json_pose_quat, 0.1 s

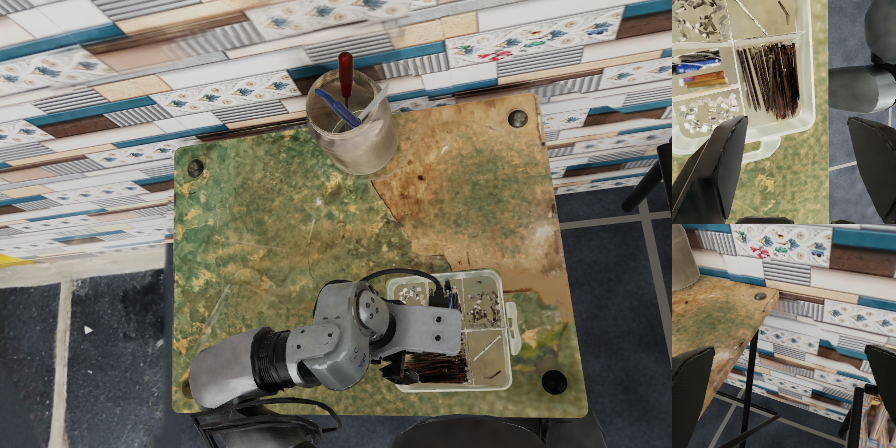R 243 -274 192, 87 39 -28, 40 -92 -5, 82. L 167 83 144, -24 -28 -93, -97 10 22, 58. Camera 147 -5 870, 25 24 -94, -2 -97 -25
{"right": {"position": [0.243, -0.274, 0.192], "rotation": [0.143, -0.788, -0.146, -0.581], "gripper": 0.082}, "left": {"position": [0.167, 0.083, 0.144], "rotation": [0.188, 0.670, -0.718, 0.019], "gripper": 0.058}}

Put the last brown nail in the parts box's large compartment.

{"right": {"rotation": [0.143, -0.788, -0.147, -0.581]}, "left": {"position": [0.165, 0.083, 0.147], "rotation": [0.198, 0.674, -0.712, 0.010], "gripper": 0.082}}
